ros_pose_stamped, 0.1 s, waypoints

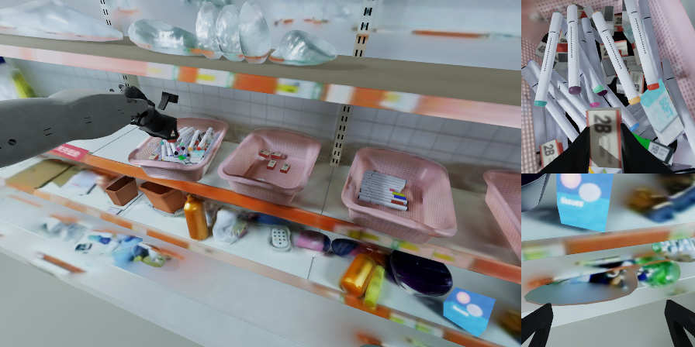R 600 -278 -201, 79 -8 -61, 1 -99 14, 89. L 566 742 145, 62 21 -76, 22 -97 -8, 23. Base. Head 33 36. Camera 112 80 546, 66 45 -59, 57 -82 1
right_pose: {position: {x: 0.6000, y: -0.2775, z: -0.2006}, orientation: {x: 0.898, y: 0.036, z: 0.435, w: 0.060}}
right_gripper: {position: 0.0894}
left_pose: {position: {x: 0.5660, y: 0.7418, z: 0.1449}, orientation: {x: -0.934, y: -0.091, z: -0.338, w: 0.078}}
left_gripper: {position: 0.0230}
base: {forward: 0.0000, left: 0.0000, turn_left: 0.000}
head: {pan: 0.577, tilt: 0.628}

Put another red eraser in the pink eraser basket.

right_pose: {position: {x: 0.6000, y: -0.2777, z: -0.2006}, orientation: {x: 0.896, y: 0.037, z: 0.438, w: 0.060}}
right_gripper: {position: 0.0892}
left_pose: {position: {x: 0.6000, y: 0.6379, z: 0.1383}, orientation: {x: -0.934, y: -0.091, z: -0.341, w: 0.064}}
left_gripper: {position: 0.0002}
base: {forward: 0.0000, left: 0.0000, turn_left: -0.001}
head: {pan: 0.575, tilt: 0.628}
